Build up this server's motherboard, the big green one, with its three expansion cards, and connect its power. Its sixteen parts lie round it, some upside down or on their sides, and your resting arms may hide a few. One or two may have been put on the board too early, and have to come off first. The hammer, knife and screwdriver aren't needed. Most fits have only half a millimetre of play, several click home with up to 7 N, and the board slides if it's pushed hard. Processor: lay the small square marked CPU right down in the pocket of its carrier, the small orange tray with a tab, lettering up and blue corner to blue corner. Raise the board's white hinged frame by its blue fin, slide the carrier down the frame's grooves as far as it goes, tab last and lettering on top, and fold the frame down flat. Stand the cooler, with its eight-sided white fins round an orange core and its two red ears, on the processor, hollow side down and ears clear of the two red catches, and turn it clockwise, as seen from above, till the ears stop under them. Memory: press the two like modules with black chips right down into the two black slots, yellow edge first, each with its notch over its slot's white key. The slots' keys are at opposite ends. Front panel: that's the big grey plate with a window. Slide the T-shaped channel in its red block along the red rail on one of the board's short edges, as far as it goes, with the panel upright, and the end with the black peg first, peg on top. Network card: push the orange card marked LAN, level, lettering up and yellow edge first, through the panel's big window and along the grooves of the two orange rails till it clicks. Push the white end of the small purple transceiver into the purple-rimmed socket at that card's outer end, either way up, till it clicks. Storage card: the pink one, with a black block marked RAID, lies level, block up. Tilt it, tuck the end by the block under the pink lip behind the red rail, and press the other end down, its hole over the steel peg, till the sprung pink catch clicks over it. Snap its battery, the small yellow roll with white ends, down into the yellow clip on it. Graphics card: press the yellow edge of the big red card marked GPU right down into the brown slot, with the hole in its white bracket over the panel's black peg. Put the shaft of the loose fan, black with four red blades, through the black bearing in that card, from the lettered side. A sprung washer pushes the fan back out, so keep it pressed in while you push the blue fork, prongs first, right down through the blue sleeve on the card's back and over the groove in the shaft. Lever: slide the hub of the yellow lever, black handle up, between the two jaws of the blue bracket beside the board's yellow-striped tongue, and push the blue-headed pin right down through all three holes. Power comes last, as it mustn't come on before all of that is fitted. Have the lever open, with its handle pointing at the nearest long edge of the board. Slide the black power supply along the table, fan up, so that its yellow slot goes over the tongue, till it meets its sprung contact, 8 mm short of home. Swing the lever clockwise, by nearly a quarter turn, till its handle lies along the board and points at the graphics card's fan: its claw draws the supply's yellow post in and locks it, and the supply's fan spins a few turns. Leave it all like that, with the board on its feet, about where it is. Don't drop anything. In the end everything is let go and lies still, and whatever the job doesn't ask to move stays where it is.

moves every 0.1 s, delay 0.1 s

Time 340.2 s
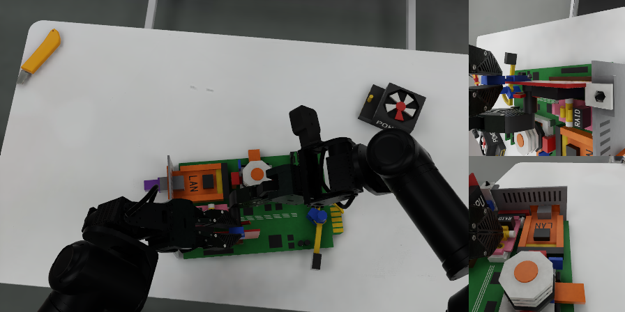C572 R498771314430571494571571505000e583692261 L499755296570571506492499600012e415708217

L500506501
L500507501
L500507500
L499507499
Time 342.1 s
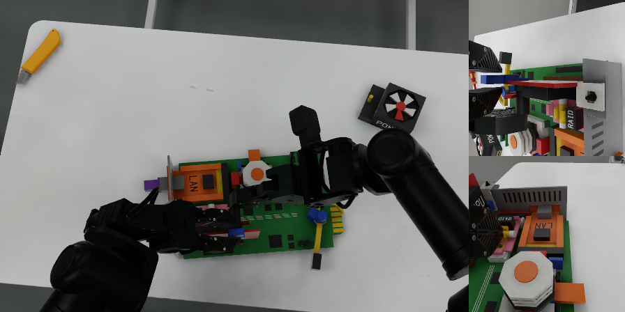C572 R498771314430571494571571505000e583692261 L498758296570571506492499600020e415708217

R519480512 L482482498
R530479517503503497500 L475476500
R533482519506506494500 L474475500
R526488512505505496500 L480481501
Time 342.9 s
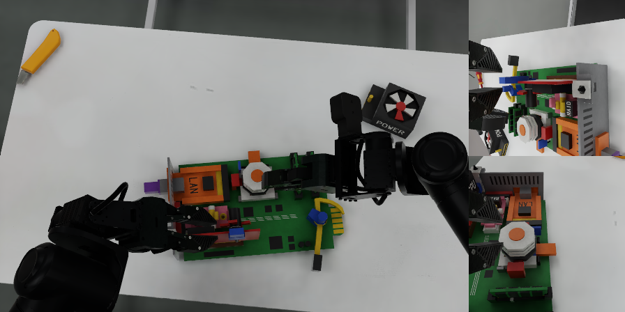C572 R517765322441580512581559503031e596692253 L488748295570571506493499600020e409705214

R532503517510510489540
R532503517511511489540
R532503517511511489535
R532503516510511489523
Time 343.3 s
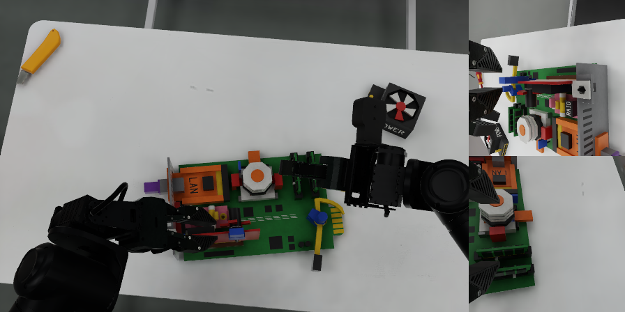C572 R531767329458585532590545498080e602694244 L488748295570571506493499600020e409705214

R532502517510511490512
R532503517510510490500
R534504517510510489500
R533503516510511489500
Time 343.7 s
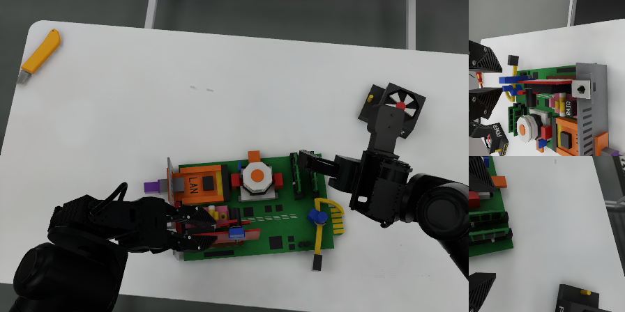C572 R544769336478585549595531489098e604696237 L488748295570571506493499600020e409705214

R532503515510511489500
R531504515510510489500
R530504515510510490500
R531505515509511490500
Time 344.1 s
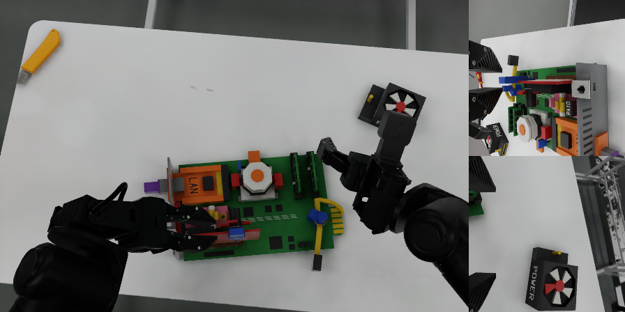C572 R558770343500578563596517479098e603698234 L488748295570571506493499600020e409705214

R532506515509511489500
R532505515510511489500
R531506514509510490500e482511499
R526507512507509492500
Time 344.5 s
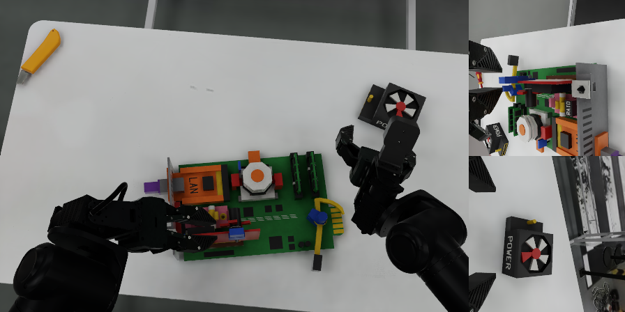C572 R571772349522566571594505466098e598702233 L488748295570571506493499600020e409705214

R522505511506508494500
R516505511504505496500
R510505512502502498500
R507502513
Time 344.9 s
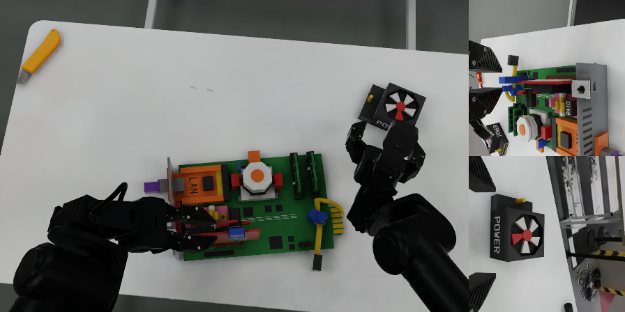C572 R579776352533560573591500459098e592704233 L488748295570571506493499600020e409705214

R507501511
R506500510502501499500
R506500509
R504500509
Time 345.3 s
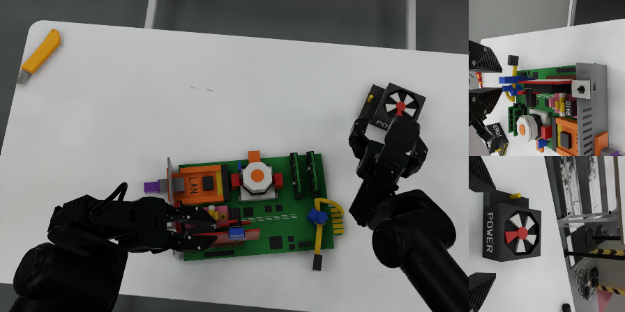C572 R581777355534559573591500458098e591704236 L488748295570571506493499600020e409705214

R505500509
R504499509501501500500
R503497506
R502496505
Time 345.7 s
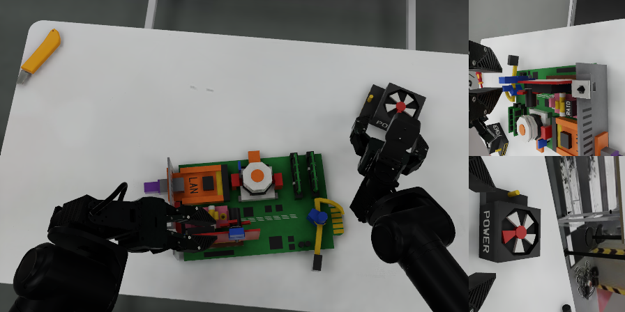C572 R582779357535559573591499458098e589704237 L488748295570571506493499600020e409705214

R502496504
R501496504
R501495504
R501495504
R501497503
R501498502
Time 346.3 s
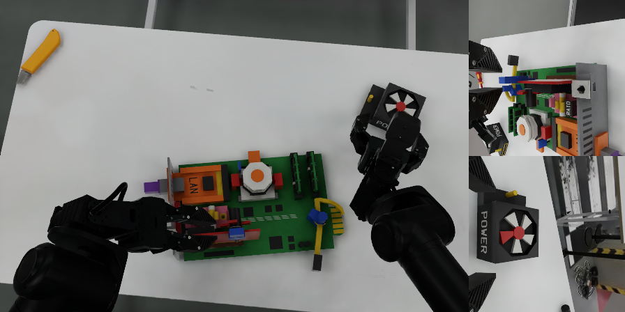C572 R582778358535558573590499457098e589704238 L488748295570571506492499600020e409705214

hold
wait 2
R505507510501500500500
R509515520502501499500
R510514516
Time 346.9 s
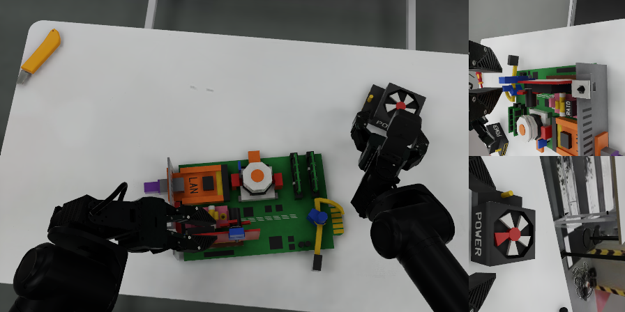C572 R583780361535557575591500457098e587704240 L488748295570571506492499600020e409705214

R506509510
R504504504
R501501501
R500501500500499500472
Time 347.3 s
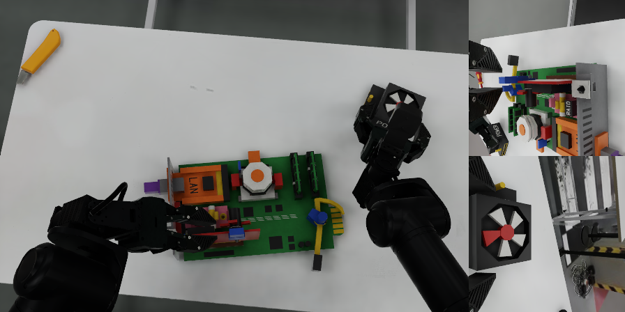C572 R585783365536556574590500456098e583704245 L488748295570571506492499600020e409705214

R500501500500499500472
R501501499499500500477
R500501499499500500489
R500500499500500500488
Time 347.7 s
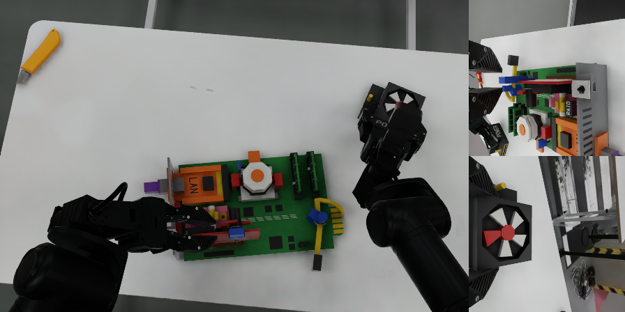C572 R585783365535556575590500457082e583703245 L488748295570571506492499600020e409705214

R501501499500500500488
R500489500
R500477500
R499464502
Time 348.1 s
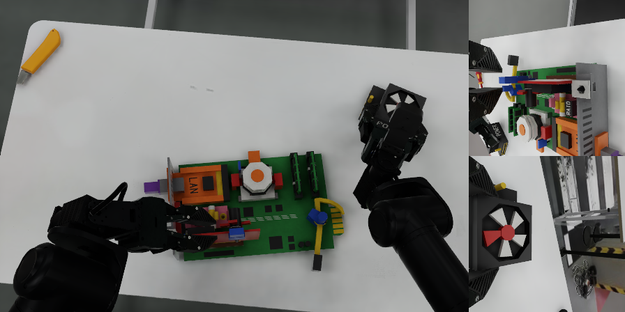C572 R585781364536557574590499457082e585703244 L488748295570571506492499600020e409705214

R498458503
R498472503
R498488503
R500498501
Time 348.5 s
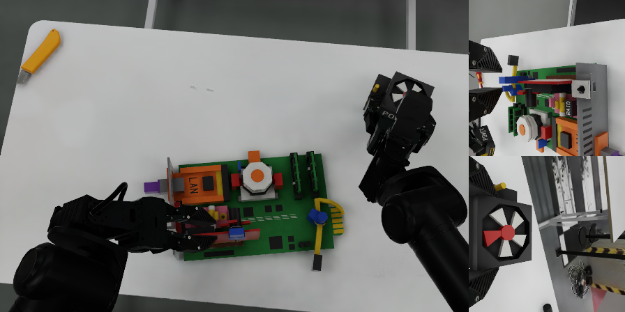C572 R585770364535557574590500457082e591702242 L488748295570571506492499600020e409705214

R500498501
R500498501
R500498501
hold
hold
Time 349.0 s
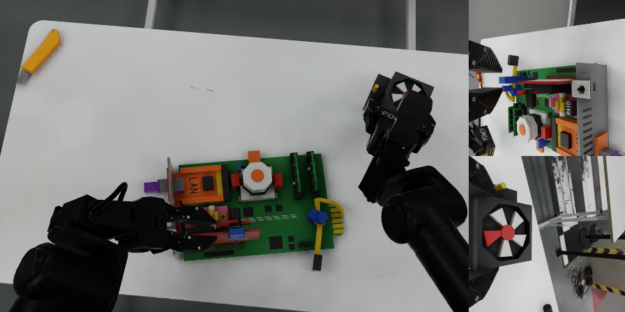C572 R585769364535557574590500457082e592702241 L488748295570571506492499600020e409705214

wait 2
R498500486500497500490 L500507513504500503480
R496501471500493500490 L500515527508500507480
R496504465499492500490 L501518529509501508488
R493504464499492500490 L502517529508501507500
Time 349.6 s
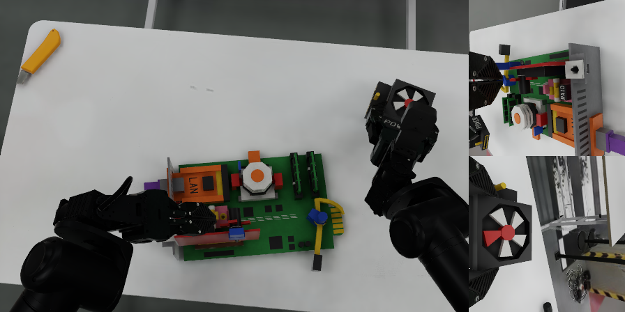C572 R585769358532556576592500462082e597701235 L488751302565575512492491599000e409705218

R492500464500492500490 L501517531508500507500
R493500465500492501490 L501515531509500507500
R493501464499492501490 L503517529509501508500
R493500463500492500490 L503521528509501508500
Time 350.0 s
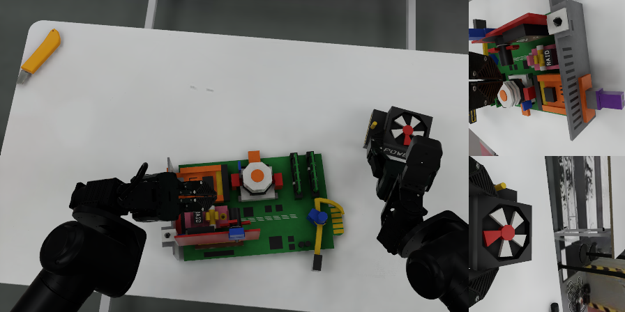C572 R583768344523557579596500472082e606698224 L487758314557579522494477597000e411706225

R493500465500492500490 L503520525508500507500
R493502464499492500490 L502524520507500507500
R493501463499492500490 L503529517508501508500
R493502465499492501490e514486475 L502530513508501508500
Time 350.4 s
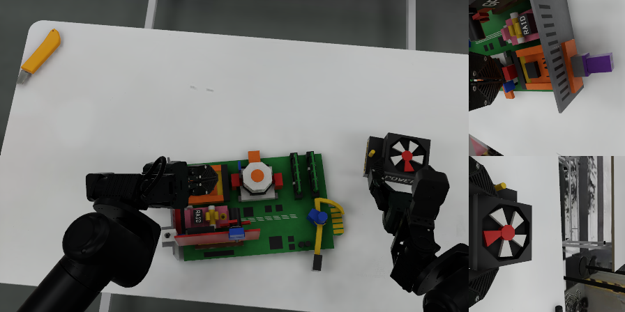C572 R581768331515556581598499482082e614693214 L487766325548581532497464593000e414708230

R493506464499491501490e512486476 L503524505504501504500e511505499
R496508463500490500490 L502520500e509504497
R497509466500491500490 L500517499
R495520470499490500490 L499514500
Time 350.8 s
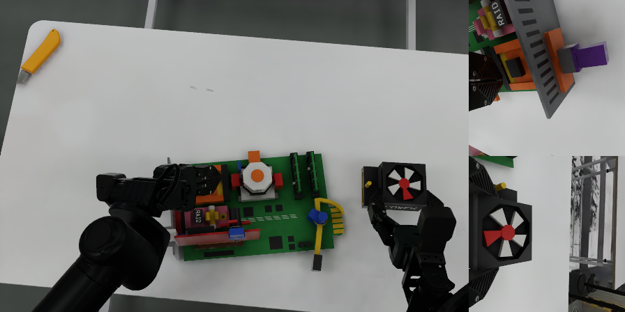C572 R579769317504556583600500495082e619687206 L488775327544582536500459591000e418709230

R493525476499490500490 L501511500
R498525481498493500490 L501508499
R497522490499497500490 L501505498
R495518496 L501504498
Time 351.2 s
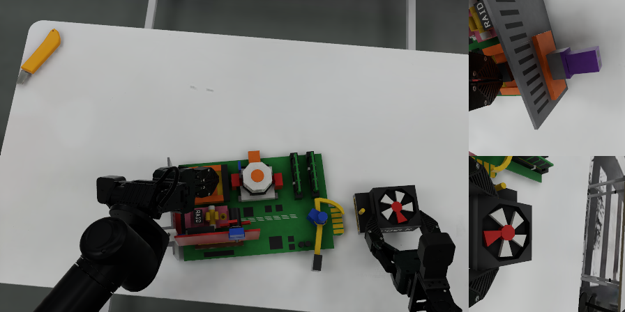C572 R577777309494557582600500507082e620686203 L487779327544582537500459591000e418710230

R493516498 L501504497
R495512500 L501504497499500500500
R498506501 L501504496
R498502501 L500506495498500500500
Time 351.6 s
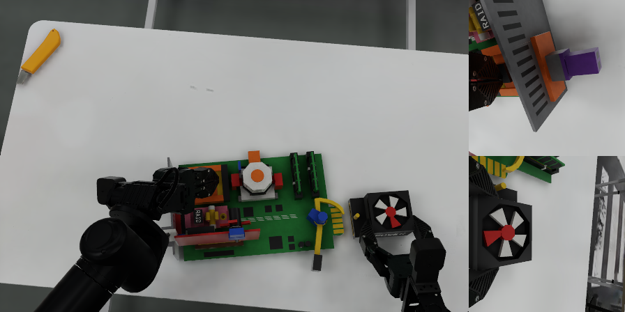C572 R576782309494557582600499507082e617689203 L487780327544582537500459591000e418710230

L499507494
L499509493497500501500
L499510492497500501500
L498512491497500501500
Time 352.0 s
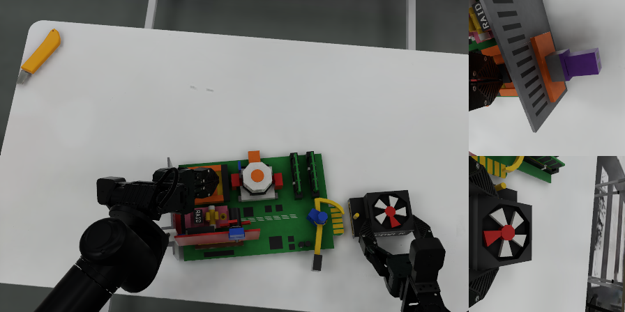C572 R576783309494557582600499507082e617690203 L487780327544582537499459591000e418710230

L497513490497500502500
L497515489496500502500
L497514489496500502500
L497514489496500501500
L497514489496500501500
L497514489496500501500
L497514489497500502500
L497514489497500502500
L497514489496500501500
L497514489496500501500
R499500498 L497514489496500501500
R498499497500499500490 L497514489496500502500
R495500498 L497514489496500502500
R493500498 L497514489497500501500
R492501498 L497514489497500501500
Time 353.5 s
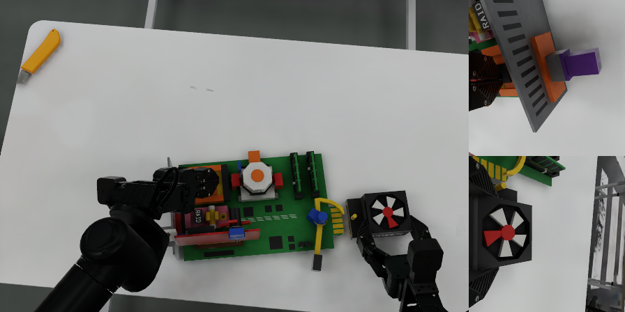C572 R574783308493557582600500508082e617690203 L487780327544582537500459591000e418710230

R495501499 L497514489496500502500
R495500499 L497514489496500502500
R494500499 L497514489496500501500
R492500499 L497514489496500501500
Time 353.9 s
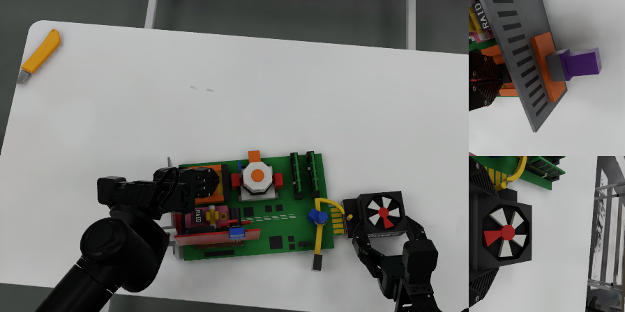C572 R572783308493557582600500508082e616691203 L487780327544582537500459591000e418710230

R495500499 L497514489496500501500
R495500499 L497514489496500502500
R494500499 L497514489496500502500
R494500499 L497514489496500502500
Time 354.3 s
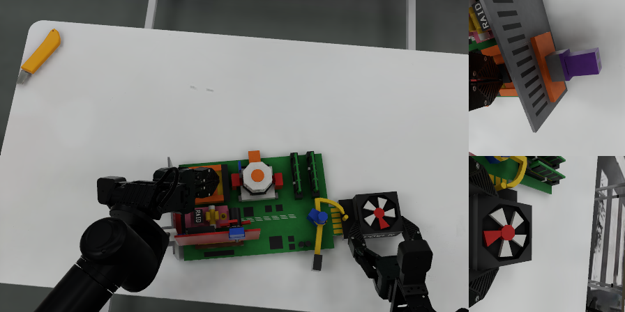C572 R570783308493557582600500508082e615692203 L487780327544582537500459591000e418710230

R494500499 L497514489496500501500
R494500499 L497514489497500501500
R495500499 L497514489497500501500
R498500499 L497514488496500502500
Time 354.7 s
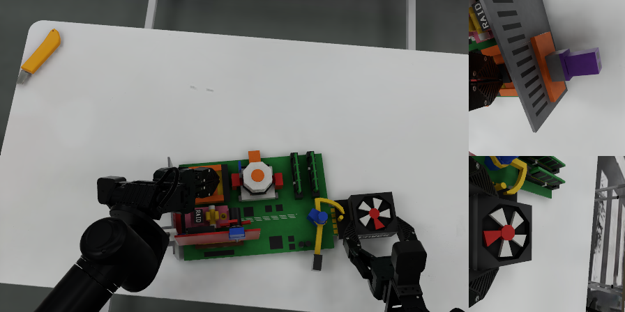C572 R568783308493557582600500508082e614692203 L487780327544582537500459591000e418710230

L497514488496500502500
L497514488496500502500
L497514488496500501500
L497514488496500501500
L497514488496500502500
L497514488496500502500
R499501500500500500514 L498506492497500501500
R499501500500500500514 L499498496499500500500
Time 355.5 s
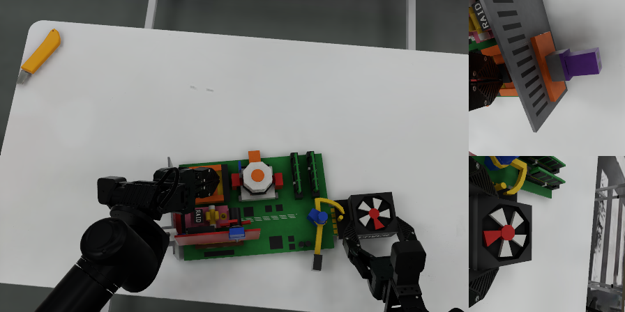C572 R567783308494557582600500508083e615692202 L487780327544582537500459591000e418710230

R501490484500500500512 L498487496
R505478469500500500506 L497476498501501500500
R502481466494501500500 L493467498
R497487473489502500500 L488466492
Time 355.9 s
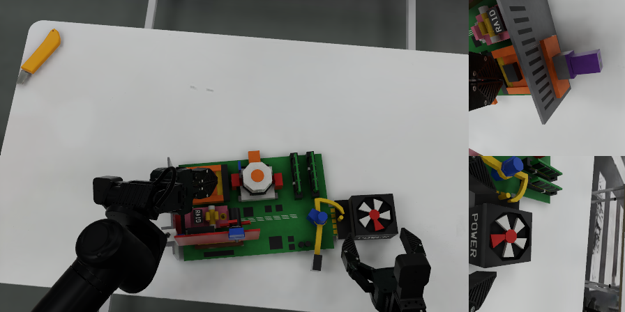C572 R567777300493558581600500508095e618688200 L486774325544582536500460592000e416709229

R495488486492501500500 L490475493
R493493493489502500460 L496488497
R490498495483503500460 L499498499
R486492503484503500460
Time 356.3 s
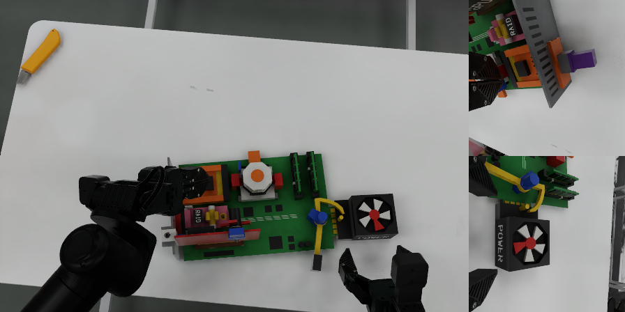C572 R563776292495572569600503505081e622683201 L483766323544582536500459591000e412707227

R486491505484503500460
R485493503483503500469
R487492506484503500479
R487494505484503500491
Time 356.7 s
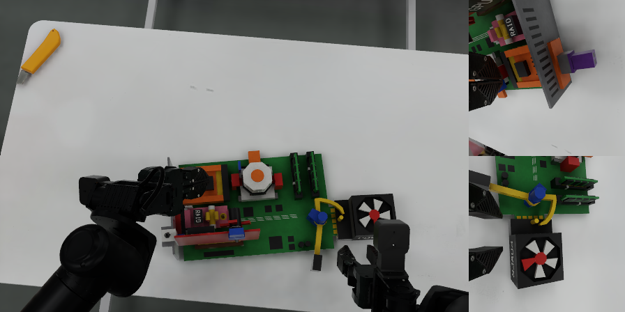C572 R556774290496588547600504500034e620687210 L483766323544582536500459591000e412707226

R488495505483504499500
R488496505483504500500
R488496505483504500500
R489497504483504499500
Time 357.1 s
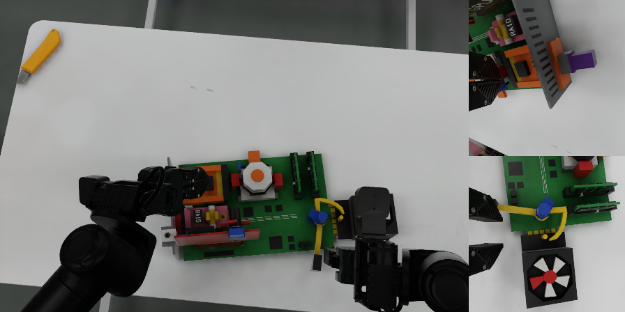C572 R549772289497597523600504494028e612694222 L483766323544582536500459591000e412707226

R487497502483503500500
R494499503490502500500
R496500503491502499500
R494500498488503499500e496491529
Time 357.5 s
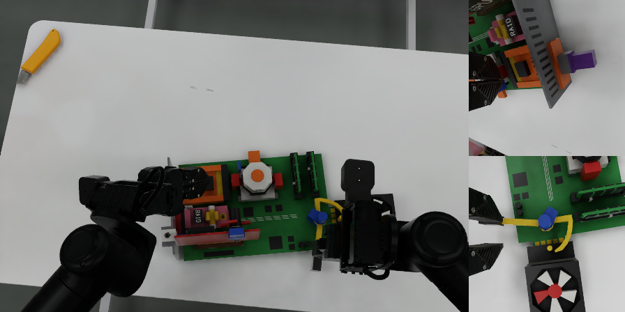C572 R544771289497600503599503490028e605697233 L483766323544582536500459591000e412707226

R492499501489503499500e498487531
R502500504494501498500
R501501502495501499500
R498500499493502499500
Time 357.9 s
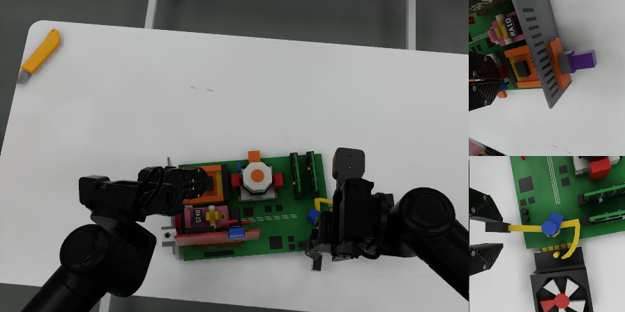C572 R541770288497599490599502488028e603694242 L483766323544582536500459591000e412707226

R496500499492502499500e497489522
R496500501492502499500e498486524
R500500502493501499500
R502500502497501499500
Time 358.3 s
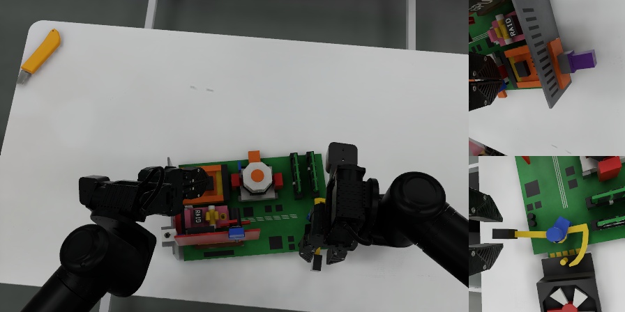C572 R538770287496598479599501486028e602691249 L483766323544582536500459591000e412707226

R503501502
R503501501
R503501500
R503501500
R502501500
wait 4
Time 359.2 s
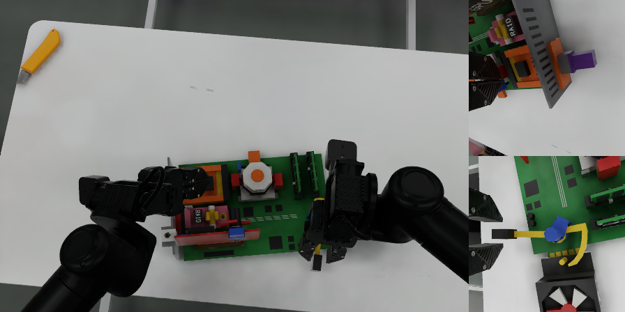C572 R538770288497597477599500485028e601691250 L483766323544582536500459591000e412707226

R501510498
R501518496
R499519493
R498515493e501492509
R498512495e503488512
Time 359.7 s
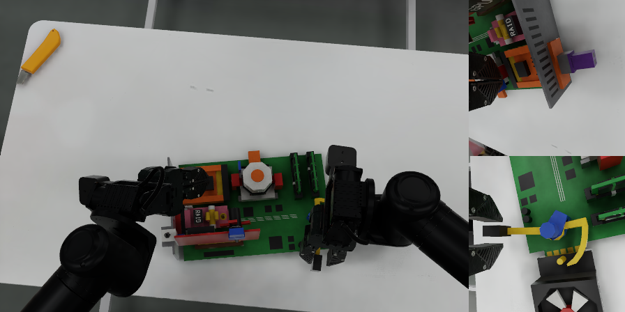C572 R539776286496597477599500485028e600691250 L483766323544582536500459591000e412707226

R503508499
R501504500
R500504499
R499506499e500493509
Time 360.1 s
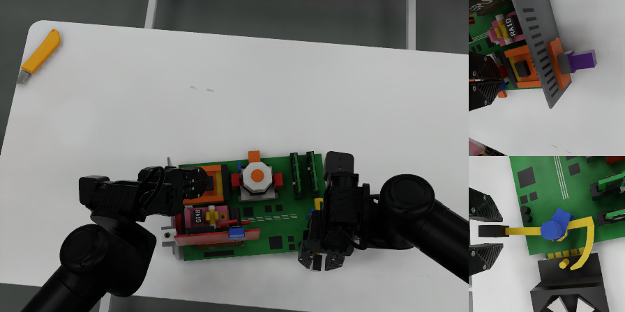C572 R539779285497597477599499485028e601689252 L483766323544582536500459591000e412707226

R499507498e500492510
R502506500
R501505500
R500502500
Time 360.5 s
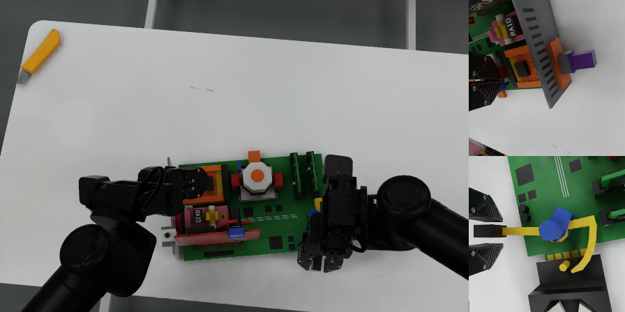C572 R539782285497597477599499485028e602687254 L483766323544582536500459591000e412707226

R498500500e498497504
R498500500499500500478e498497504
R499499501499500500478
R498499501500500500485
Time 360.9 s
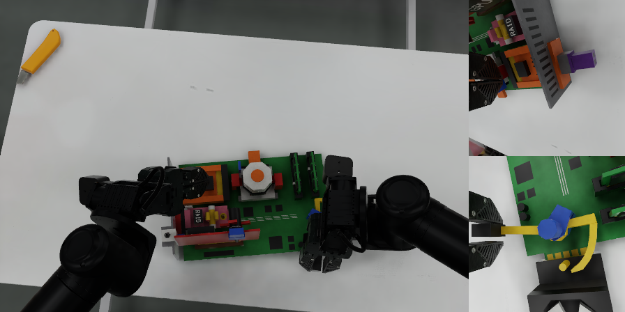C572 R539783285497597477599499485019e601686255 L483766323544582536500459591000e412707226

R500499501500500500491
R500499500500500500492
R500499500500500500492
hold
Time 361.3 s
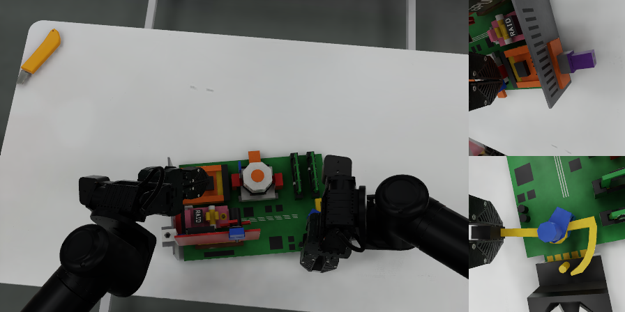C572 R539782285497597477599499485016e601687255 L483766323544582536500459591000e412707226

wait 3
R494500502500507500490
R488500503500515500490
R485500504500518500490
R485500504500518500490
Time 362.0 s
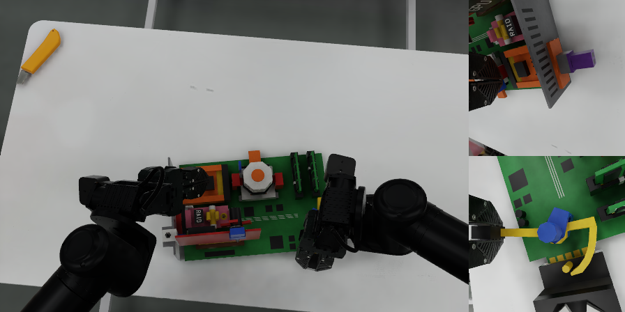C572 R536782286494597477596499471016e601688253 L483766323544582536500459591000e412707226

R486500505500518500490
R485500505500518501490e500502497
R485500506500519501490e499502499
R486500507501518500490
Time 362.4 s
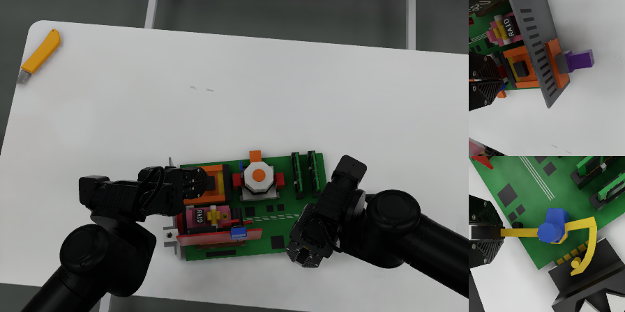C572 R531782288489597479584499446016e601690251 L483766323544582536500459591000e412707226

R487501507500517500490
R486500508500518501490
R486500510501518501490
R487500510501518501490
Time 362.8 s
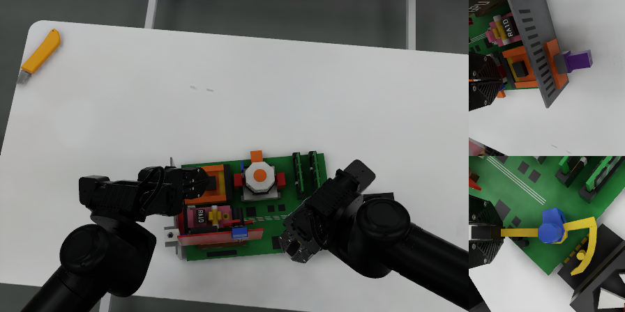C572 R527783292485597483567498426016e599693250 L483766323544582536500459591000e412707226

R488500511500518501490
R488500512500518501490e491505501
R489500513501518501490e490505502
R490500513501518500490
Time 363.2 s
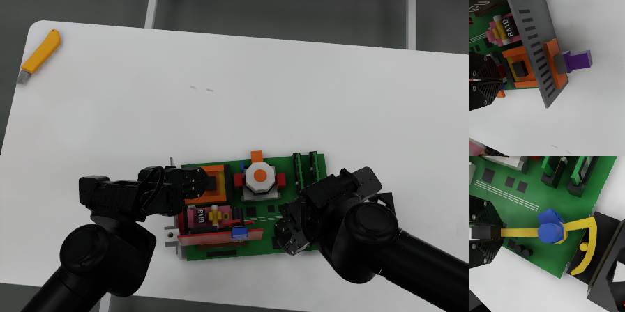C572 R523782297481597488545498411016e595695249 L483766323544582536500459591000e412707226

R491500512501517500490
R493500511501514501490
R494500508500510501490
R495500507500509501490
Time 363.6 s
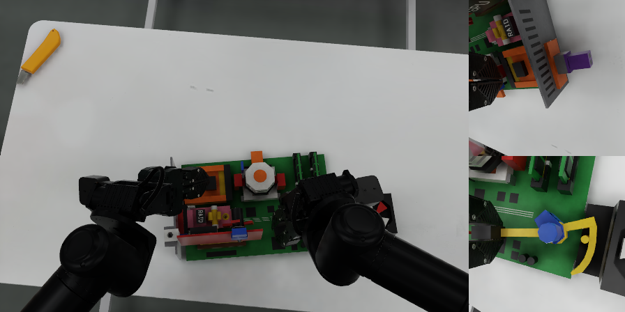C572 R521783301479598493525499403016e591698248 L483766323544582536500459591000e412707226

R495501508501509501490
R496500506501507501490
R496501506501507500490
R496501507500508500490
